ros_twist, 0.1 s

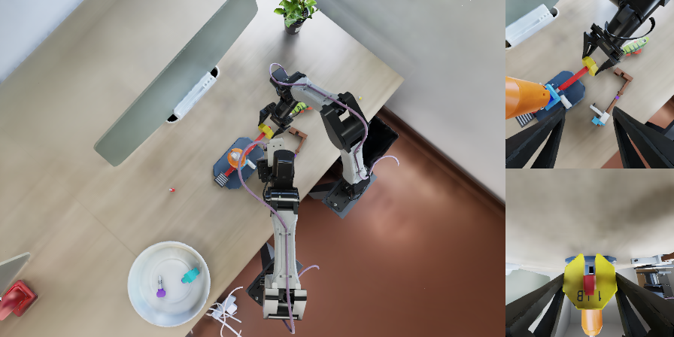R 371 -178 51, 2 74 -68, -100 3 0, 62. L 279 -92 182, 44 -37 -82, -64 -76 0, 62. Camera 240 50 1176, 7 -7 -100, -75 -66 0

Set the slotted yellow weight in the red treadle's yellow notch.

right_twist: {linear: {x: 0.002, y: 0.003, z: -0.008}, angular: {x: 0.00, y: 0.00, z: 0.00}}
right_gripper: {position: 0.086}
left_twist: {linear: {x: 0.000, y: 0.000, z: 0.000}, angular: {x: 0.00, y: 0.00, z: 0.00}}
left_gripper: {position: 0.062}
